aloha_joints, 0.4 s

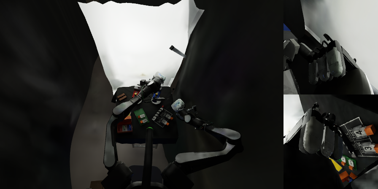R joints -35 -39 45 -127 -17 44, 424 -270 91, 0 1 -100, -92 -40 0, 97, tips 26 133 65, 32 7 74, 20 72 4, 37 72 -9, 51 70 -22. L joints -1 -115 115 47 29 26, 613 -89 177, -11 -23 -97, 88 -47 1, 9, tips 28 -89 79, 26 -53 80, 14 -73 20, 29 -74 7, 44 -78 -6. Camera -118 18 1182, 54 2 -84, 1 -100 -1
[-0.022, -2.003, 2.000, 0.816, 0.510, 0.460, 0.09, 0.028, -0.089, 0.079, 0.026, -0.053, 0.080, 0.014, -0.073, 0.020, 0.029, -0.074, 0.007, 0.044, -0.078, -0.006, -0.612, -0.674, 0.788, -2.217, -0.298, 0.772, 1.00, 0.026, 0.133, 0.065, 0.032, 0.007, 0.074, 0.020, 0.072, 0.004, 0.037, 0.072, -0.009, 0.051, 0.070, -0.022]

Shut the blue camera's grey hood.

[-0.024, -2.001, 2.001, 0.803, 0.507, 0.464, 0.25, 0.028, -0.089, 0.079, 0.026, -0.053, 0.081, 0.014, -0.073, 0.020, 0.029, -0.074, 0.007, 0.044, -0.078, -0.006, -0.612, -0.674, 0.788, -2.217, -0.298, 0.772, 1.00, 0.026, 0.133, 0.065, 0.032, 0.007, 0.074, 0.020, 0.072, 0.004, 0.037, 0.072, -0.009, 0.051, 0.070, -0.022]
